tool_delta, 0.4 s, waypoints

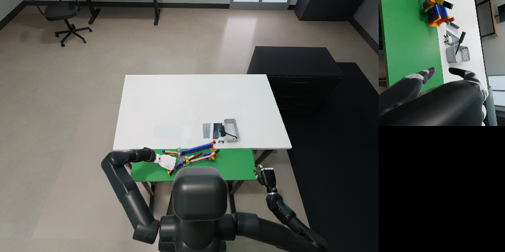R 398 1077 421, -43 52 74, 12 -78 61, 23, tips 2 91 166, 2 134 185, -10 96 122, -27 101 119, -48 106 117. L -115 1173 458, 7 99 13, 96 -3 -27, 11, tips -4 108 162, -3 141 170, 7 110 114, 24 113 115, 42 111 114. Camera 1249, 1 83 56, 100 -1 0

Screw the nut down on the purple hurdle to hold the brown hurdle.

R500500500500500500503t500500500i500499500 L503507498497500537489t500500500
